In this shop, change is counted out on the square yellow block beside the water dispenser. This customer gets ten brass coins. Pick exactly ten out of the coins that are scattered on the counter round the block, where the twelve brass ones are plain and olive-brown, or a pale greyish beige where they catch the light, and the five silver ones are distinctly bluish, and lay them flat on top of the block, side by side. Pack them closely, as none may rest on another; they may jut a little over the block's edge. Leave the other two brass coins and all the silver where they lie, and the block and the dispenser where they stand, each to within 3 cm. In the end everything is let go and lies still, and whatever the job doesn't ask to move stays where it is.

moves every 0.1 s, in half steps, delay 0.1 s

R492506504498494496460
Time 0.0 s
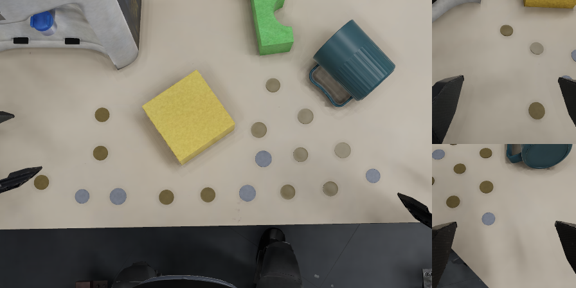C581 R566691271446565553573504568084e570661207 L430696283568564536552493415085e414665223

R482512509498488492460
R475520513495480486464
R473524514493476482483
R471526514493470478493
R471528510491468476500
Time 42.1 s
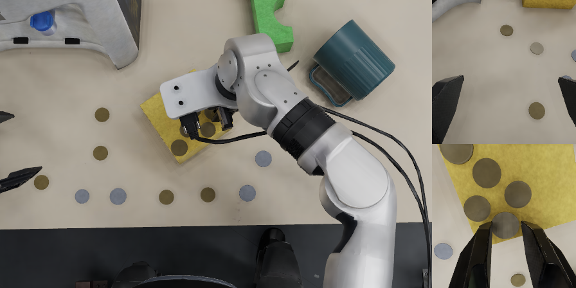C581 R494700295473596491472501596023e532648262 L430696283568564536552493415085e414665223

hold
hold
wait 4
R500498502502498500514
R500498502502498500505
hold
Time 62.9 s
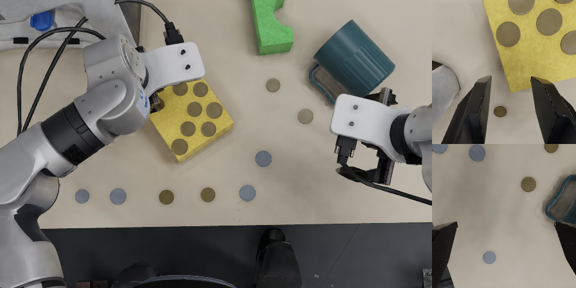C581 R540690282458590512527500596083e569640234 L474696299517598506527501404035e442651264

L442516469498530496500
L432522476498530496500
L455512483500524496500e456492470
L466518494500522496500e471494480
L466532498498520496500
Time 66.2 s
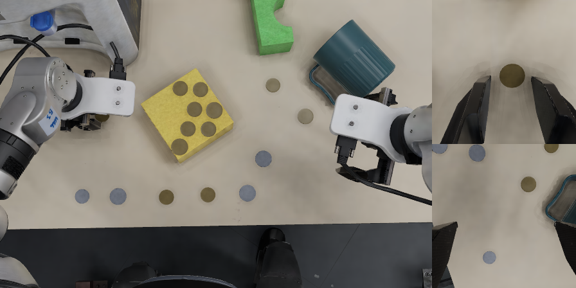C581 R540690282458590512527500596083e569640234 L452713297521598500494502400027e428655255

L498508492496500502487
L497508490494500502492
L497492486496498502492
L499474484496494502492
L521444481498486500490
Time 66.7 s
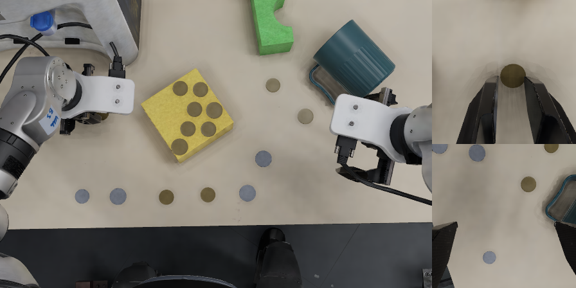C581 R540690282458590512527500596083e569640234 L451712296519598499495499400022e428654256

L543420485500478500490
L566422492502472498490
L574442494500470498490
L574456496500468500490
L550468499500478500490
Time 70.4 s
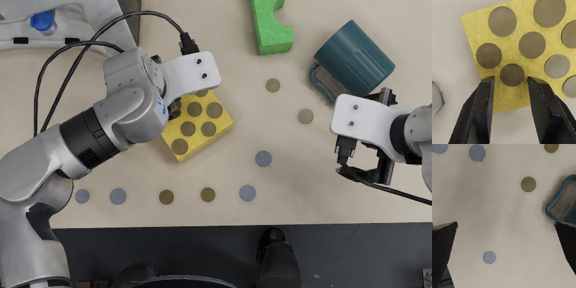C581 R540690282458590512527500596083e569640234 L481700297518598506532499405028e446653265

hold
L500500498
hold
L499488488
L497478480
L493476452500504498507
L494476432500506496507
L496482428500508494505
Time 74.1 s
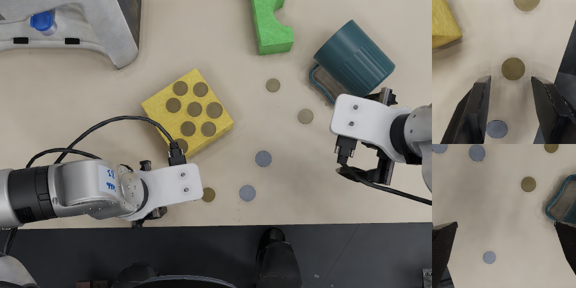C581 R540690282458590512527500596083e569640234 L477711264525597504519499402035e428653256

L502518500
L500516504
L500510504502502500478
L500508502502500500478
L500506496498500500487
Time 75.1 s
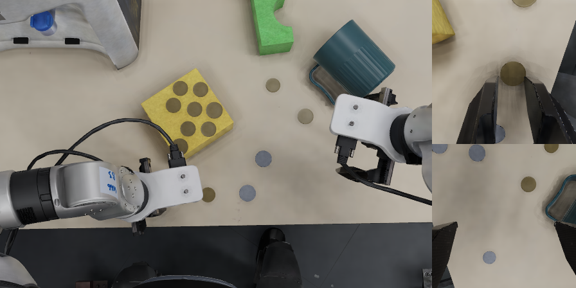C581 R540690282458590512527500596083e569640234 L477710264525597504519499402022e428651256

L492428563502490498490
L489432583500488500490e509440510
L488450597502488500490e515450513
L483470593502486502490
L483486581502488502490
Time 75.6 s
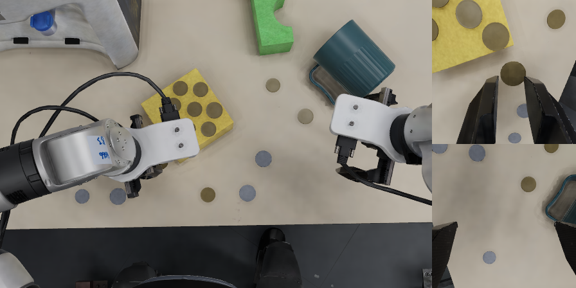C581 R540690282458590512527500596083e569640234 L476698277526597505525498403022e430642258

L488492575504492502490
L488496567504494500490
L491500557504494500490
L491498551506496500490
L494496542506498502490
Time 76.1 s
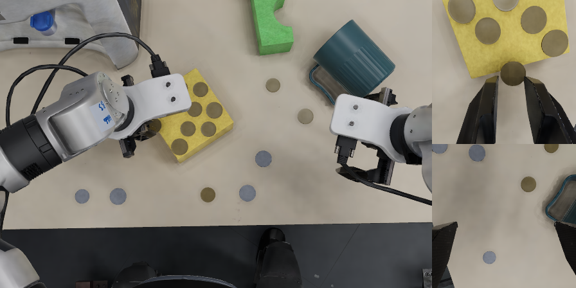C581 R540690282458590512527500596083e569640234 L474699290525597505530497405022e434641261

L496492532506498502490
L497496524
L497500520
L499504522
L497506520
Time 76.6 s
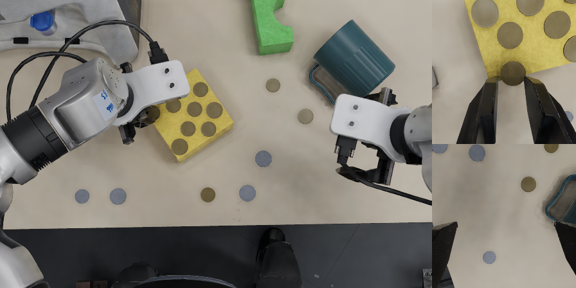C581 R540690282458590512527500596083e569640234 L473699294525597506531498405022e435641262

L497508520504498500490
L497502516
L499498512
L499496510
L498496508
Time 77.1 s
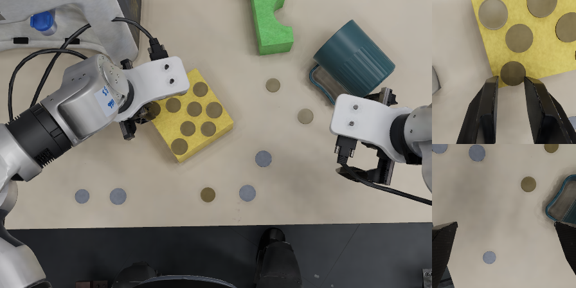C581 R540690282458590512527500596083e569640234 L473701296525597506532498405022e436642262

L498494508
L498494508
L498494508
L498496506
L500496504
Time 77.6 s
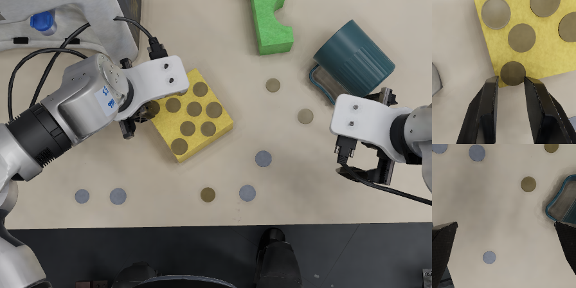C581 R540690282458590512527500596083e569640234 L473701296524597507532499405022e436642262

L502496502
L502496502
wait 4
L500500500500500500514
L500500500500500500507
hold
hold
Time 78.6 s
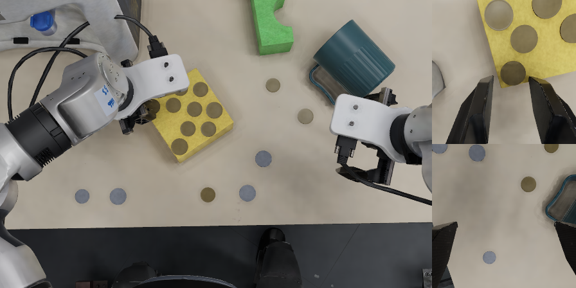C581 R540690282458590512527500596083e569640234 L473701297525597507532499405030e436642262

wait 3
L500498500
hold
L504488494
L507480486
L522474463500506500507
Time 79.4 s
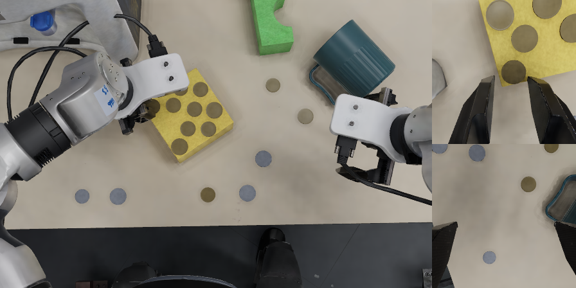C581 R540690282458590512527500596083e569640234 L473699296524597508532500405028e436641262

L535474442498510500507
L533480446498510500505
L535488440498512500500
L538496436498514498500
L548500421498516498500
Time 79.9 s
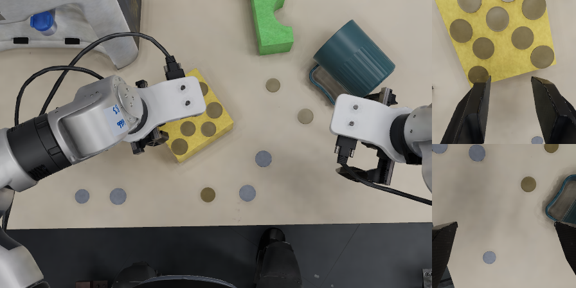C581 R540690282458590512527500596083e569640234 L480695286525597507525501403035e436641262

L548512421496516498500
L546520421496518500500
L542526425498518500500e523512511
L527518446498512500500e514496505
L516532457496508500500
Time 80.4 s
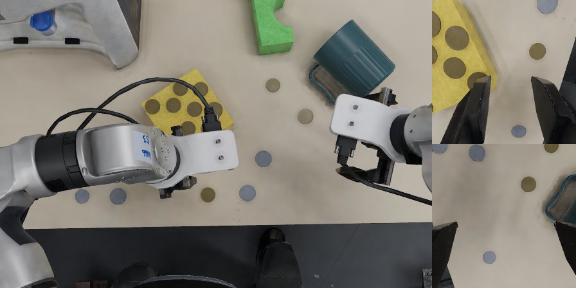C581 R540690282458590512527500596083e569640234 L488697273526596506514502401035e440645264

L514544463494506500500
L516548465494508500500
L512540471496508500500
L509534477498506500500
L503522486
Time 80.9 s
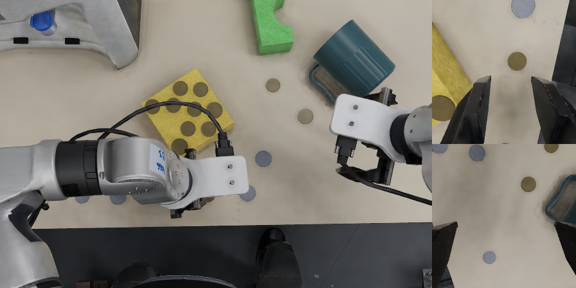C581 R540690282458590512527500596083e569640234 L492704267526596502509500400035e442648264

L501520488e504502502
L499520490e504500502
L499524490496502502500
L499524490
L501524490496504502500
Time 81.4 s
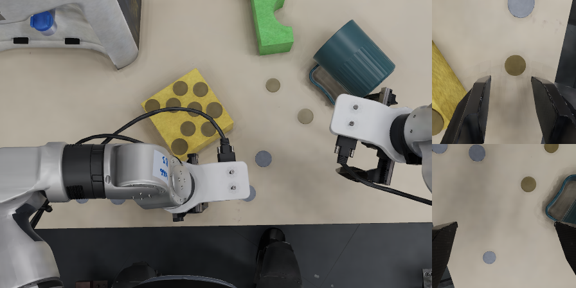C581 R540690282458590512527500596083e569640234 L492707266526596503508501400035e442649264

L499524488
L499518490
L497512490
L499508490
L499508490
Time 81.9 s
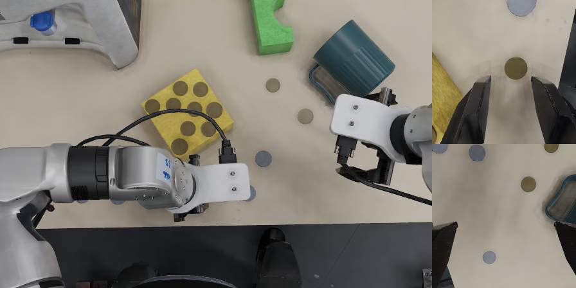C581 R540690282458590512527500596083e569640234 L492710266526597503507501400035e443650264

L499508490
L499508490
L500506492
L500502494
hold
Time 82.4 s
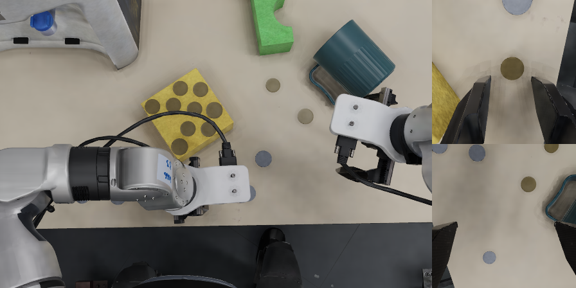C581 R540690282458590512527500596083e569640234 L492711265526597501506500400035e443651264

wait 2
L500508498
L502516498
L502518500
L502516504
L500510504502500500478
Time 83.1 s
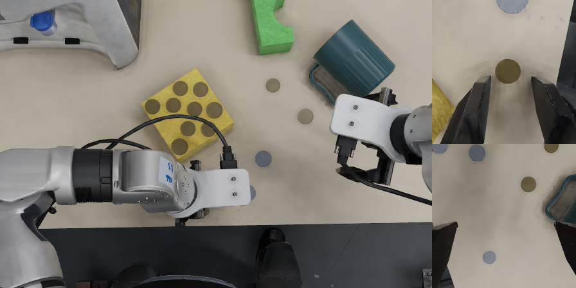C581 R540690282458590512527500596083e569640234 L493713264526597501506499400035e443652264

L500508502502500500478
L498508494498500500487
L498506492496500500492
L498488492496498500492
L496472492496498502492
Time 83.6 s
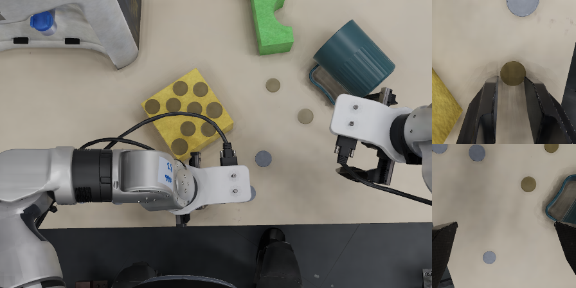C581 R540690282458590512527500596083e569640234 L493713266526596503507501400022e442650264

L486436509496490502490
L484410531500484498490
L473420548500480498490
L469440554498480498490
L466454564498480498490
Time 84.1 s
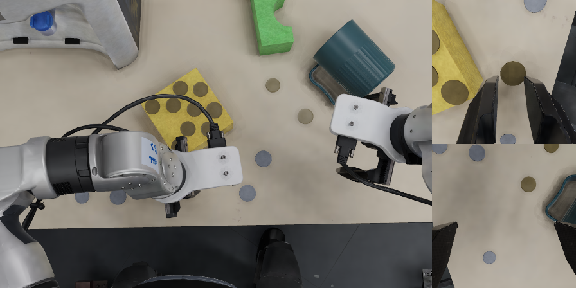C581 R540690282458590512527500596083e569640234 L488700271525597503517499401022e439643264

L475466554502486500490
L475484554504488500490
L475496552502490500490
L471500558504488500490e492484494
L475500552504490500490
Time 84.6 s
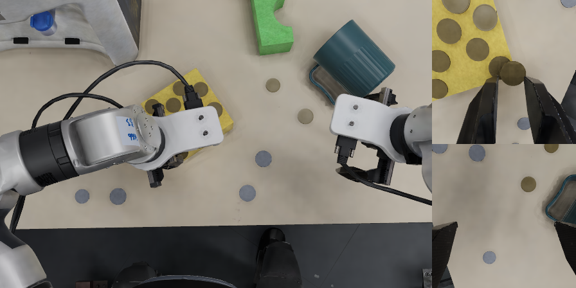C581 R540690282458590512527500596083e569640234 L483697280525597504525498403022e437640262

L478500543504490500490
L486500529502494500490
L489502523504494500490
L491506521
L493508520
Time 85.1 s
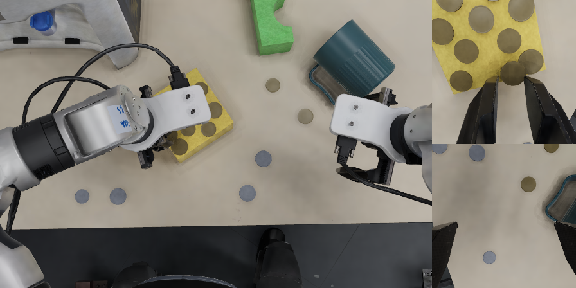C581 R540690282458590512527500596083e569640234 L479698286525597506530498404022e436639262

L491510519
L493510516502496500490
L495510516
L497506512
L497502510
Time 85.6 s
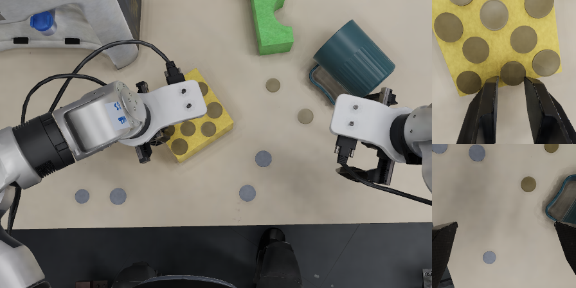C581 R540690282458590512527500596083e569640234 L478701288525597507531499405022e436640262

L498498506
L498498506
L498498506
L498498506
L498498506
L498498504
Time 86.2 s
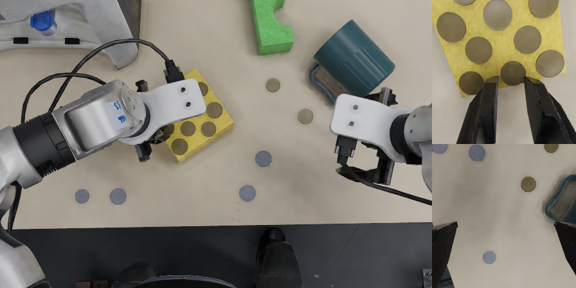C581 R540690282458590512527500596083e569640234 L478701289525597507531499405022e436640262

hold
hold
hold
L500498502500500500514
L500498502500500500507
hold
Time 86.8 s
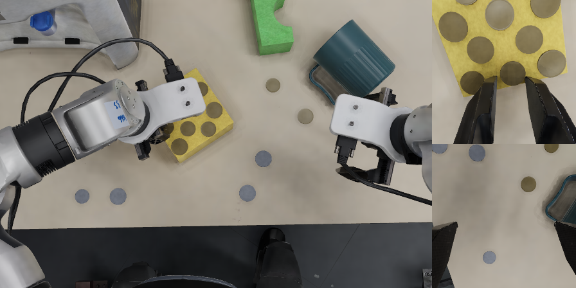C581 R540690282458590512527500596083e569640234 L478701289525597507532499405030e436640262

hold
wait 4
L502498498
L494486496
L484474493502502496500
L459468484501504490507
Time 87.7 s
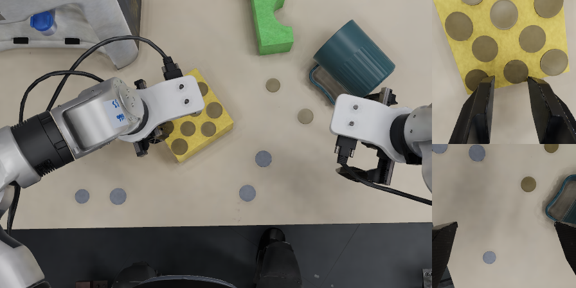C581 R540690282458590512527500596083e569640234 L477699289524597508532500405028e435639261

L443470477503508484507
L441474477505512484505
L444486471503514486525
L450494473501514488525
L455496479501510490514
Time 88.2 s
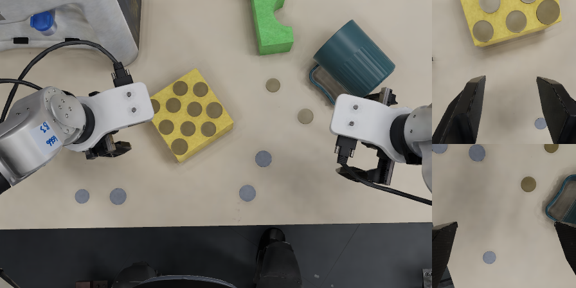C581 R540690282458590512527500596083e569640234 L464693286535593510529500404051e422635251

L463498482501510490500
L469498486502508492500
L479500487500506494500
L483500489500504496525
L483500491498502498525
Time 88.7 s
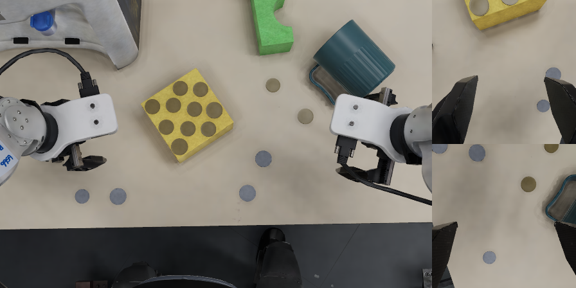C581 R540690282458590512527500596083e569640234 L457691283541591510523500403069e417634242

L481500491498500498515
L483500491
L481500491498500498500
L481500491
L488502493
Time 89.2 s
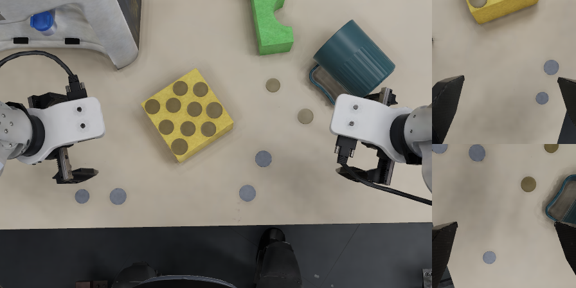C581 R540690282458590512527500596083e569640234 L454690282543590509522500402084e416634239

L492504494
L496506496
L496506496
L496506496
L498506496
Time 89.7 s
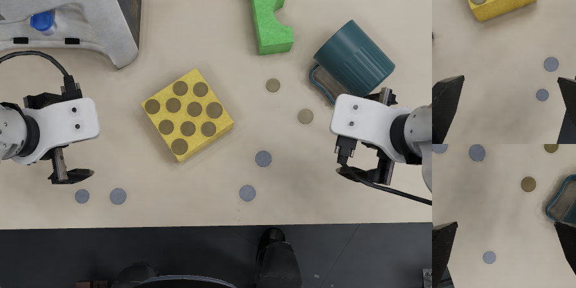C581 R540690282458590512527500596083e569640234 L453690282543590509521500402084e415634239

L498504498
hold
hold
hold
hold
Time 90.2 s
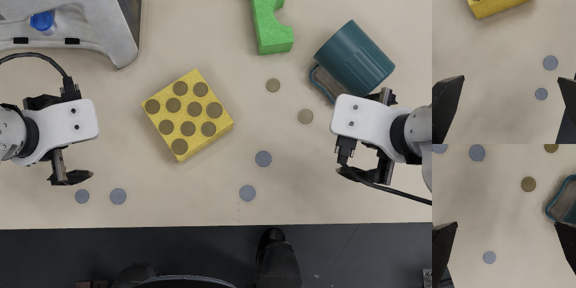C581 R540690282458590512527500596083e569640234 L452691281543590509522499402084e415634239

hold
hold
hold
hold
hold
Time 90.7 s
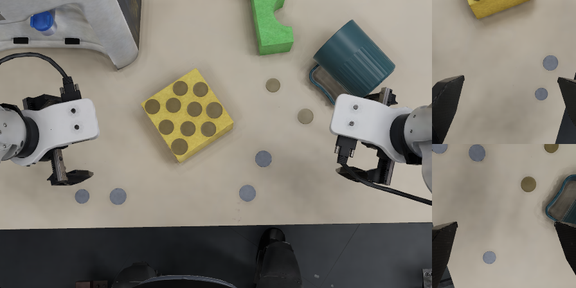C581 R540690282458590512527500596083e569640234 L452691281543590509522499402084e415634239

hold
hold
hold
hold
hold
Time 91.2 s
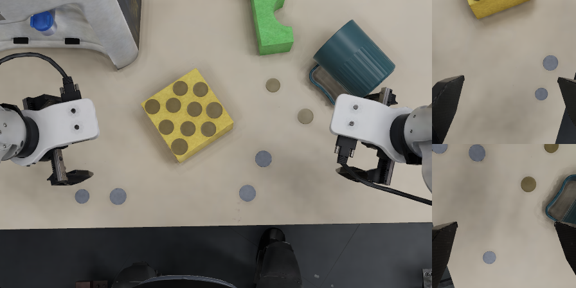C581 R540690282458590512527500596083e569640234 L452691281543590509522499402084e415634239

done
